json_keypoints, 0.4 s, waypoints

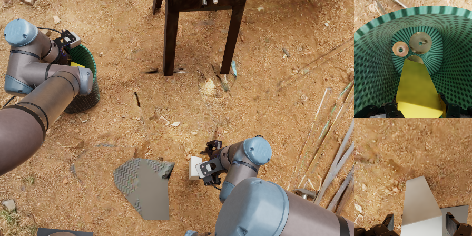R 324 -146 171, -4 35 -94, -100 -1 4, 80. L 598 331 214, 10 -24 -96, 94 35 1, 60. Camera 152 16 1307, 28 -5 -96, 9 -99 8
{"right": {"points": [328.2, -187.3, 283.3, 373.8, -145.2, 169.0, 273.5, -145.8, 172.8]}, "left": {"points": [585.4, 360.2, 329.6, 635.2, 345.0, 214.3, 560.1, 316.8, 213.5]}}

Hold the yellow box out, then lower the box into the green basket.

{"right": {"points": [329.3, -187.2, 319.4, 355.1, -145.4, 205.8, 294.5, -145.7, 208.1]}, "left": {"points": [585.3, 356.9, 367.8, 616.4, 334.7, 252.3, 579.1, 320.7, 251.9]}}
